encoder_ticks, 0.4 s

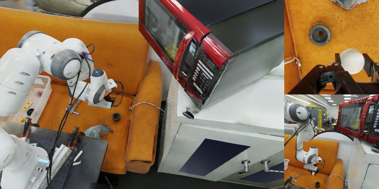R joints -25 60 2 -118 -16 177 -10, 463 -168 191, 0 2 -100, -1 100 2, 40. Camera -107 -520 1339, 51 10 -85, 19 -98 0
1763,2731,2068,705,1861,4065,1935,40

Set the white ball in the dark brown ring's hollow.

1747,2764,2068,756,1855,4048,1917,40
